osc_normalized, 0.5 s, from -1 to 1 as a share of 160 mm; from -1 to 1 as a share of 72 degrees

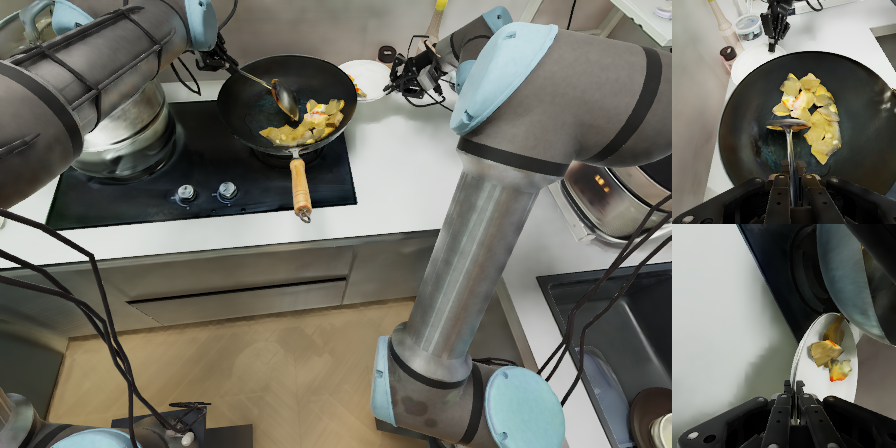R 788 -284 115, 35 55 -76, 43 63 65, 6. L 736 113 240, 14 -54 -83, -98 4 -19, 10. Camera 34 4 742, 48 -12 -87, -14 -99 6

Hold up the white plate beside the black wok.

[-0.159, -0.029, 0.006, -0.003, 0.005, -0.037, 1.00, -0.049, -0.117, -0.077, -0.039, 0.052, 0.034, 1.00]
